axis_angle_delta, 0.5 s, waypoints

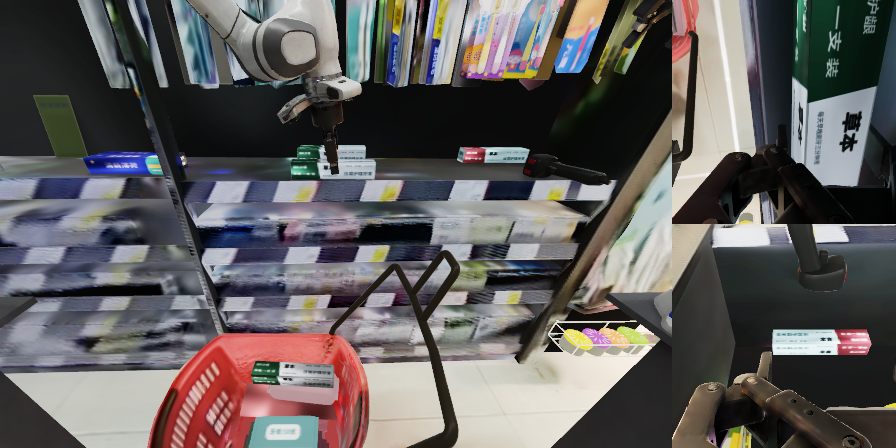R 348 -630 291, 46 1 -89, 0 100 0, 87. L 432 -14 31, 15 -14 -98, 99 -1 15, 57. Camera -217 -4 198, 88 -2 -47, -2 -100 1

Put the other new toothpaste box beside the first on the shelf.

left position: -4.0 0.8 6.1; rotation: 0.13 -0.61 -0.78 0.4; gripper: 5.6
